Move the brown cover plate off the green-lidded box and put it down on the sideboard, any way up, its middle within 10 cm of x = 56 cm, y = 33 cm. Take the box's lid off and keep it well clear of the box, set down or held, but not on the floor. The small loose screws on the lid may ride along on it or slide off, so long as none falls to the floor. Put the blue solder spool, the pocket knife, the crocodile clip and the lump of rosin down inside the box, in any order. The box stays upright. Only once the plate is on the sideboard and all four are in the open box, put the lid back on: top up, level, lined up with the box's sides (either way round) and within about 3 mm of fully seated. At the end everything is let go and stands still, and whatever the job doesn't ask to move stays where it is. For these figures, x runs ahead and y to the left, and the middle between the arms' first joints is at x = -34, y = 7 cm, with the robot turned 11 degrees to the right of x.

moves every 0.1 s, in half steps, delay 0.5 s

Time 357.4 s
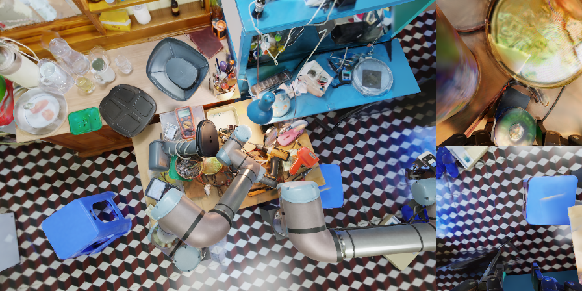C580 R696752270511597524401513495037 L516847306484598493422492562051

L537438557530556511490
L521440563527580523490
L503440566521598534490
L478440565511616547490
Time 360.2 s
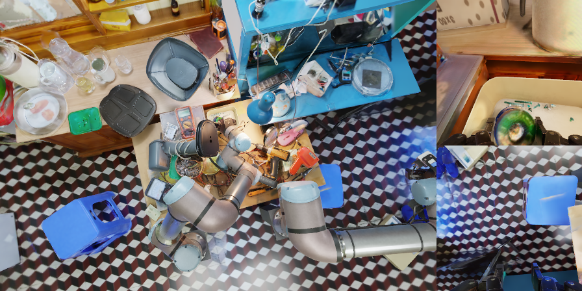C580 R696752270511597524401513495037 L500843346462575554590517540051

L499500502500500500514
L500500500500500500510
L500500500500500500510
L500500500500500500510
L500500500500500500509
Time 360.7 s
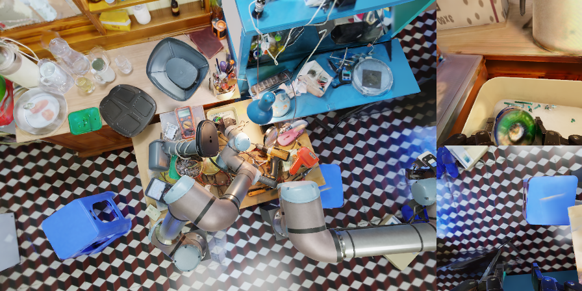C580 R696752270511597524401513495037 L499843346462575554590517540051

hold
hold
hold
hold
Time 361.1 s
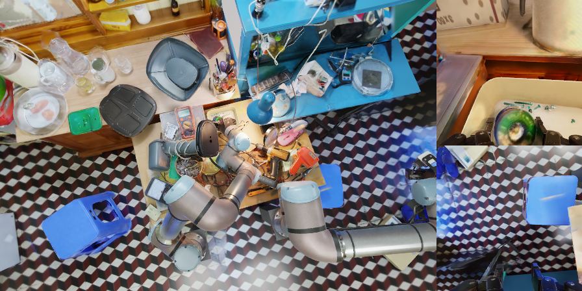C580 R696752270511597524401513495037 L499843346462575555590517540057

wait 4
L511478484
L522458469
L535438458499500498500
L544426453
L556424452493502489500
L566424453486502483500
L574438447480504477500
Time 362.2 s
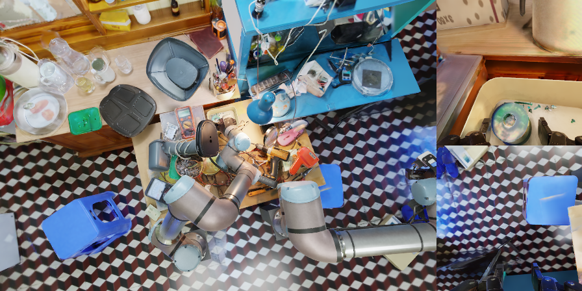C580 R696752270511597524401513495037 L500843346462575554590517540061

L580450443476506474500
L585476427472510469500
L589500414469512465500
L590524404467514465500
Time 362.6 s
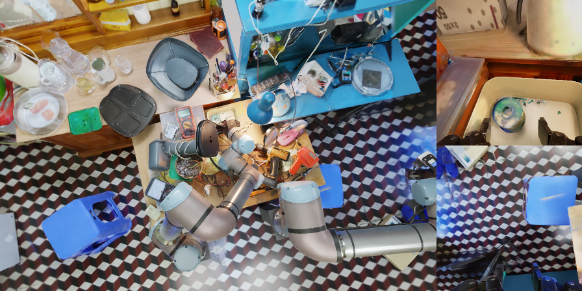C580 R696752270511597524401513495037 L505835341463576554590516540061

L589544397465514464500
L581550405468512467500
L570550413471512472500
L550536438479508479500
